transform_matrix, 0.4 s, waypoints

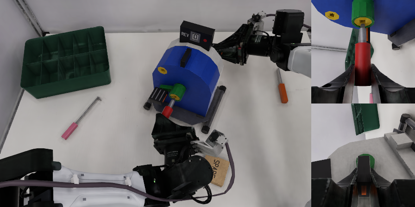R 487 -123 174, 39 89 -26, -10 -24 -97, 16. L 261 24 158, 99 0 -13, -13 -33 -94, 22. Camera -3 6 703, 50 7 -86, 4 -100 -5
right matrix: 0.917 -0.104 0.385 0.487 -0.399 -0.237 0.886 -0.123 -0.001 -0.966 -0.258 0.174; gripper: 0.016
left matrix: 0.039 -0.125 0.991 0.261 -0.945 -0.328 -0.004 0.024 0.326 -0.936 -0.131 0.158; gripper: 0.022

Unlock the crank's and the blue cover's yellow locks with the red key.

right matrix: 0.917 -0.103 0.385 0.487 -0.399 -0.236 0.886 -0.123 -0.001 -0.966 -0.258 0.174; gripper: 0.004
left matrix: 0.032 -0.131 0.991 0.264 -0.941 -0.337 -0.014 0.021 0.336 -0.932 -0.134 0.159; gripper: 0.000
